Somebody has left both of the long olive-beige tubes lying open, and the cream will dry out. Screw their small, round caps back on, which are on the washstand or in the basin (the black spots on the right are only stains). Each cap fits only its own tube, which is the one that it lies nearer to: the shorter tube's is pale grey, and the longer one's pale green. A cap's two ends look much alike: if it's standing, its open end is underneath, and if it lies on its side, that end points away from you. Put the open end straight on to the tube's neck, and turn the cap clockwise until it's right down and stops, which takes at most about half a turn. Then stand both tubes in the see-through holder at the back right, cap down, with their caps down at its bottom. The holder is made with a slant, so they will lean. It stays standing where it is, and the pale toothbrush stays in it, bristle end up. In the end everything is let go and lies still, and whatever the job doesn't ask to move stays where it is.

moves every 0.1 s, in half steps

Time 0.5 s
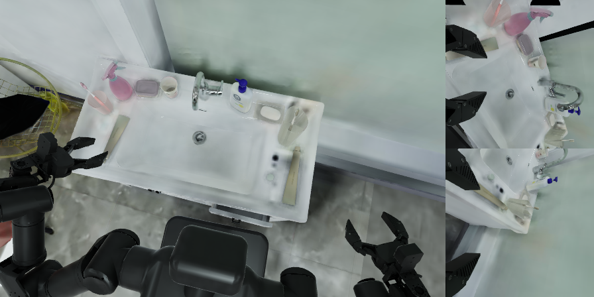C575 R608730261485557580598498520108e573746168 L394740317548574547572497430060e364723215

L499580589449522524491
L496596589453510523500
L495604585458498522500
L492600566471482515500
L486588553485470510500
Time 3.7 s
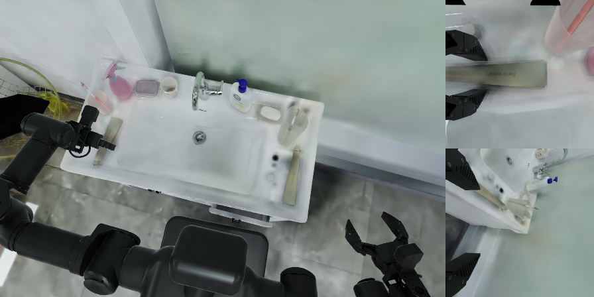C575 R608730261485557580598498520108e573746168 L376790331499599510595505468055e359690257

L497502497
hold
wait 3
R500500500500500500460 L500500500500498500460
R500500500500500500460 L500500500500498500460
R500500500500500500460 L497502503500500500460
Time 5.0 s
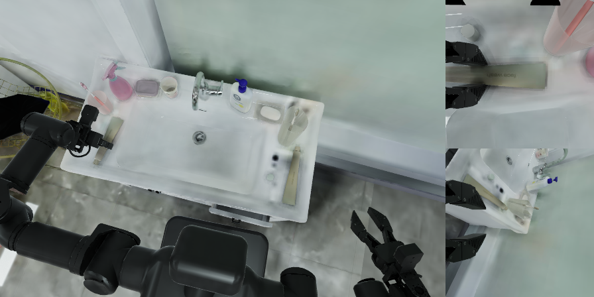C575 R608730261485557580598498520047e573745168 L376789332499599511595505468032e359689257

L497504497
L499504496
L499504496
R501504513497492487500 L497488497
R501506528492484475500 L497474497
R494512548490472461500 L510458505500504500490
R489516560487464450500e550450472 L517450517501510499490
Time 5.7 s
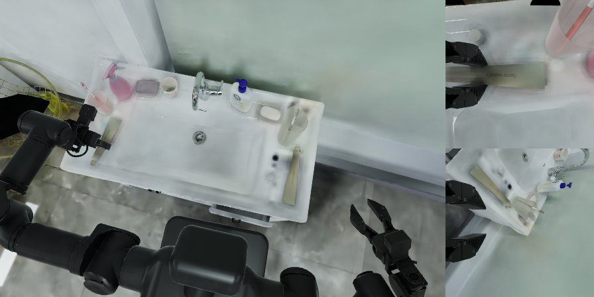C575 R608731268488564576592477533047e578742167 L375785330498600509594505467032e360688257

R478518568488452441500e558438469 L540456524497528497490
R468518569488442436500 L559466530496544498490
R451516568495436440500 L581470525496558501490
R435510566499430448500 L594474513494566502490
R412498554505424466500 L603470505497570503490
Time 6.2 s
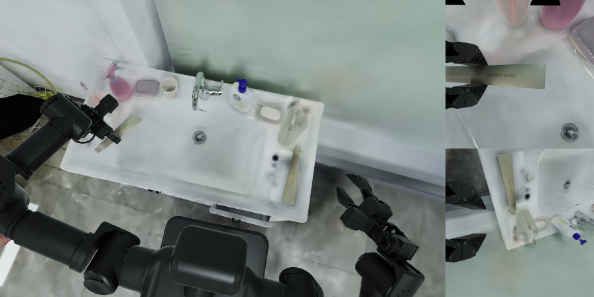C575 R598732284487572568545443569047e591730165 L390777336501600506574504432032e365677266

R394488546511420482500 L602468498500570503490
R382472530510428515500 L601466490503568503490
R376462517505438539500 L601464490505568503490
R378454507495454558500 L599462485507570502490
R378454498483466571500 L593462481507568502490
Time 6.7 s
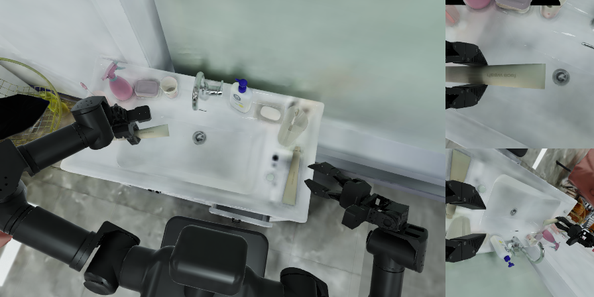C575 R564723290432555548512443582047e602726179 L416768334502599510513510401032e371667270

R383456497473478578500 L591460478508568503490e517460501
R388460498463486579500 L589460477511568503490
R391468501453492574500 L585460475512568505490
R392474502448494571500 L584458471512568505490
R389484505441494563500 L581458471514566504490
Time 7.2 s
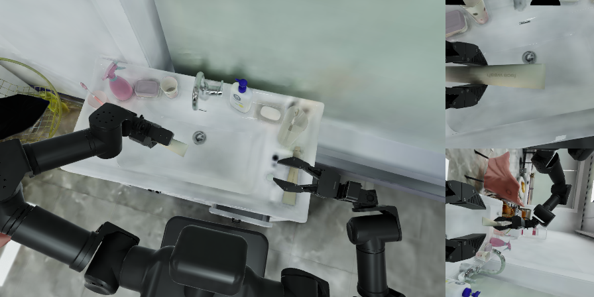C575 R536714291405511529529495596047e602730187 L437758329507598519454520414032e375658270

R388492509434496558500 L578458471517566504490
R380510510428494545500 L576456468518566505490
R376526511423492534500 L574454466520566504490e505486493
R380546513427490514500 L573454465520566504490e502490493
R387562515431486500500e474528606 L573454465521564503490
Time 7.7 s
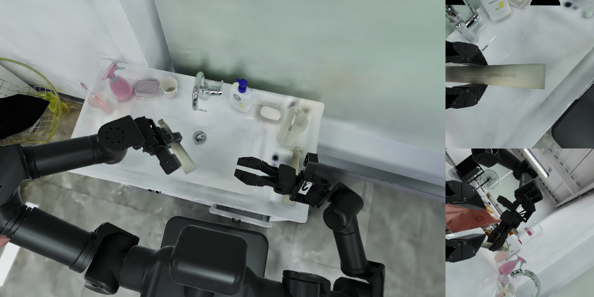C575 R506722295403500525519564574047e598737202 L455748322518594529413529460032e377653268

R394574516443486487500e471520614 L566456468522560504490
R398580518455484479500 L560458468522556504490
R411570515467486475500 L550464472518546503490
R418556514476488479500 L543468476515540502490
R436532509487492488500 L531476483513530502490
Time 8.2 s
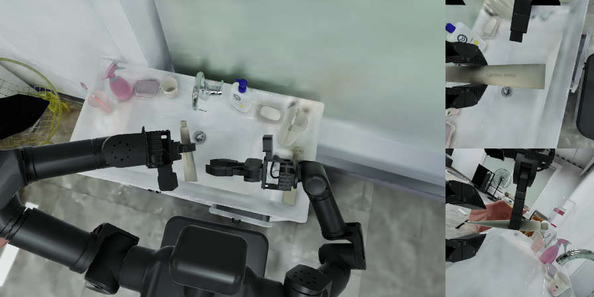C575 R484740299404524512527582551047e590740227 L468740316529589535405529505032e379649267

R450518504495496494500 L522482486510522502490e497502500
R474506501 L512490492506510500490e496506501
R489500499 L506496495
hold
hold
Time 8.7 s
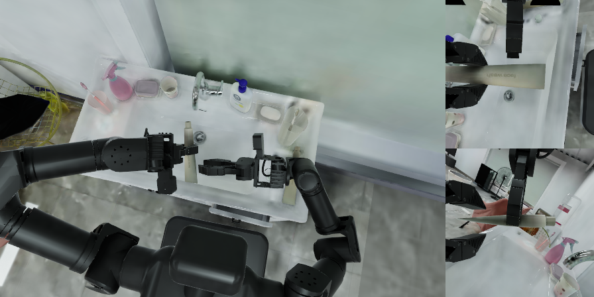C575 R479742300404526511528582550047e587741231 L470738315531588536405529512032e379649267

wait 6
R477504501500502497500
R456506504498506494500
R445506498498504494500
R446506500499504496500
R455508500
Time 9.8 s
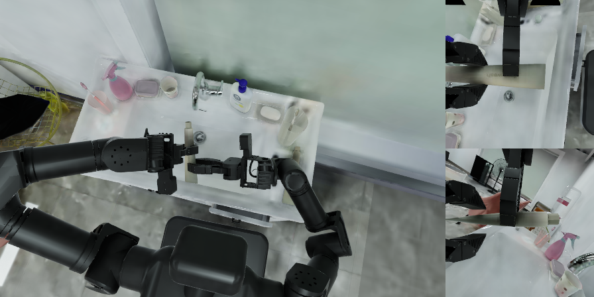C575 R469744301406531515534581547047e581743233 L470738314531588536405529512032e379649267

R459508499
R479506500
R493502501
hold
hold
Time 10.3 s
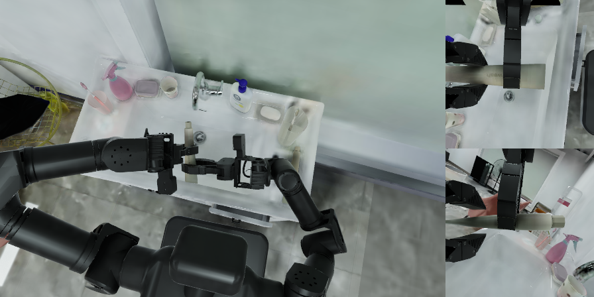C575 R465745301406530514533581547047e578745235 L470738314531588536405529512032e379649267

hold
R500502500501500499460
R500502500501500499460
R500500500500500500462
R500500497500500500481
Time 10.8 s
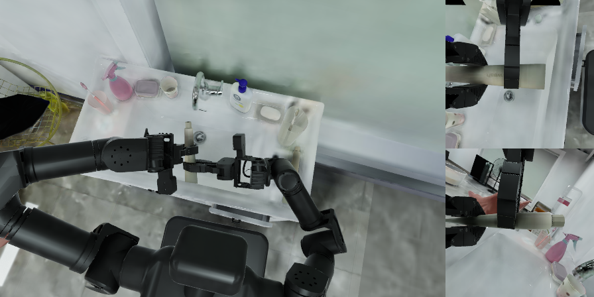C575 R465745301406531515534581548014e578745235 L470738314531588536405529512032e379649267

R500500497500500500487
R500500500500500500488
R500500500500500500488
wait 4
L499498499500500500520
L497496497500500500520
L491476490500500500517
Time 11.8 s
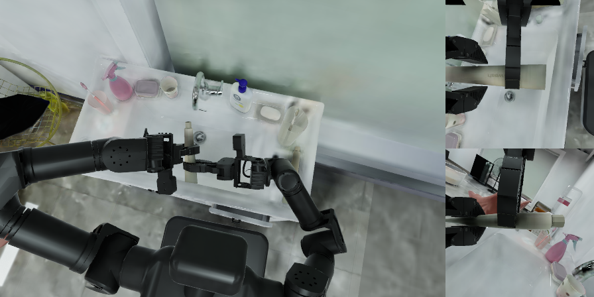C575 R465745301406531515534581548013e578745235 L469737314531588536405529512046e378649266

R500500500 L484460482499500501507
L464446481493494507500
L446442478485486513500
R500500503503500497490 L417462496480470523500
R502500506506502498490 L392492508474460531500
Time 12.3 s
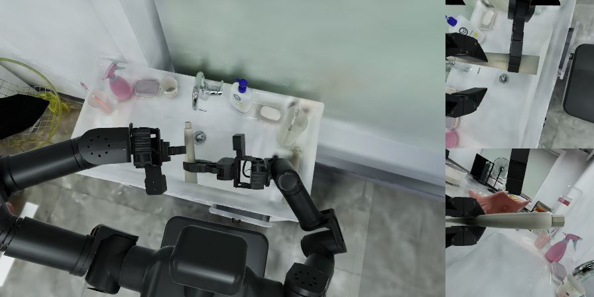C575 R465745302406531515535580548012e578744235 L455727309514595526401516494050e375648260

R506502522522504489490 L387526520474454528500e499508508
R509504535535506479490 L391546528479452527500e497518518
R517500552550510472490 L397564525482454522500
R520498562560510465490 L401568527486456520500
R523496565569512460490 L398570527489458518500
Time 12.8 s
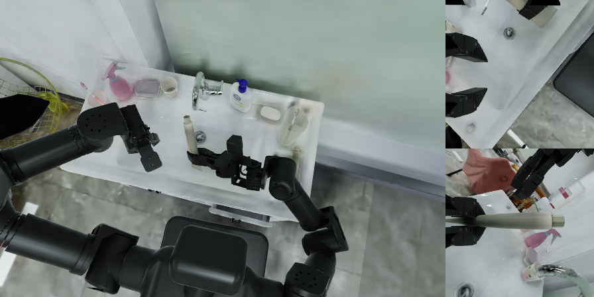C575 R469747315418542539556544571012e579743236 L428738316486598511411493454050e375651263

R526492565572512458490 L397570525492462515500
R528492558569510457490 L395568524495464512500e476542506
R531492558569512457490e513492497 L394566522498466513500e473546503
R532492552568512459490e515494492 L397566519499470508500
R531490544566512460490 L397564519501474507500
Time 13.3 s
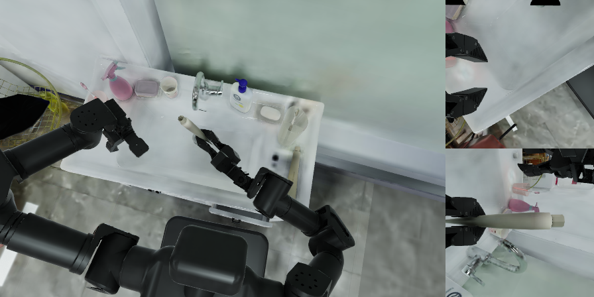C575 R479743332441532574569471567012e583740236 L402754323473596505429484431050e370660264

R537494542568512456490 L394562519503474503500
R540492542568512453490 L393558521504476502500
R544492538568512450490 L390558520506478500500
R546490534570510449490e515484502 L390556518506480498500e469554474
R548490530567510449490e511488501 L393552515507480493500e469554471
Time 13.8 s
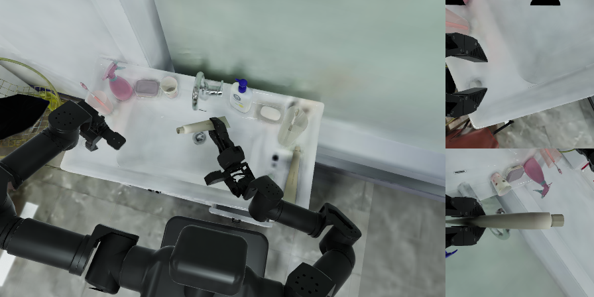C575 R490738342458498591548415521012e589735237 L375769329473596505444488418050e363670259

R548496527564510449490 L397550517509480489500
R541492522555508454490 L407540516510482491500
R539492519546508459490 L417534509509484492500
R529492514536506471490 L440526505506488492500
R523496511525504477490 L454520503505492493500
